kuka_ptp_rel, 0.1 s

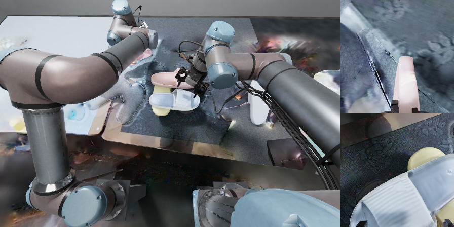R joints 92 -88 110 -112 -75 34, 475 -67 198, 0 24 -97, 52 83 21, 88. L joints 76 -46 67 -126 -90 -134, 837 213 122, 26 -5 -96, -84 -51 -20, 16. Camera 78 3 764, 44 1 -90, 2 -100 0

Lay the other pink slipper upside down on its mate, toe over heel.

R: PTP_REL {A1 -0.04, A2 0.02, A3 -0.02, A4 0.05, A5 0.02, A6 6.39}
L: PTP_REL {A1 0.01, A2 0.03, A3 -0.06, A4 0.05, A5 -0.05, A6 -0.16}
L: GRIP(0.0)
